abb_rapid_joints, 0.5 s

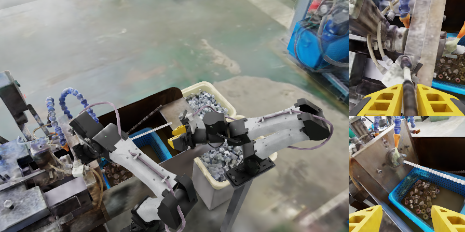R joints 55 50 19 12 6 22, 195 22 196, 62 72 -31, 63 -70 -34, 52. L joints 22 59 68 -63 -2 14, 236 333 273, 53 26 -80, 20 -96 -18, 14. Camera -367 354 1105, 55 -33 -77, -51 -86 1
T_ROB_R: MoveAbsJ [55.2,49.8,19.1,12.3,6.3,22.3], vmax, fine, tool0;
T_ROB_R: g_MoveTo 52.0;
T_ROB_L: MoveAbsJ [21.8,58.6,68.1,-63.1,-2.3,14.1], vmax, fine, tool0;
T_ROB_L: g_MoveTo 13.8;

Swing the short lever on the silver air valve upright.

T_ROB_R: g_MoveTo 51.3;
T_ROB_L: MoveAbsJ [17.8,67.5,75.6,-61.5,-3.9,19.3], vmax, fine, tool0;
T_ROB_L: g_MoveTo 9.5;
